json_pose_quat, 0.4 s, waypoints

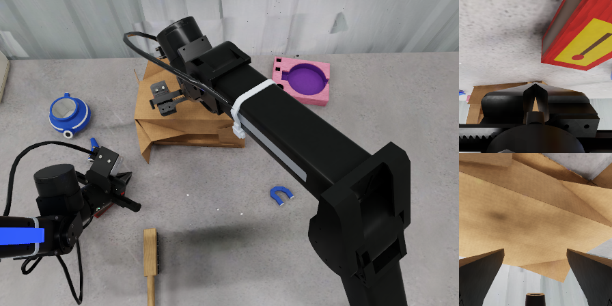R 514 2 187, 50 15 -85, -29 96 0, 78. L 398 169 44, 60 -46 -66, 56 82 -6, 0. Camera 139 -20 740, 38 -6 -92, -12 -99 1
{"right": {"position": [0.514, 0.002, 0.187], "rotation": [0.269, -0.141, 0.952, 0.041], "gripper": 0.078}, "left": {"position": [0.398, 0.169, 0.044], "rotation": [0.385, 0.257, 0.874, -0.148], "gripper": 0.000}}

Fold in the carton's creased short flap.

{"right": {"position": [0.513, 0.004, 0.141], "rotation": [0.250, -0.142, 0.957, 0.039], "gripper": 0.080}, "left": {"position": [0.420, 0.164, 0.072], "rotation": [0.438, 0.270, 0.845, -0.144]}}
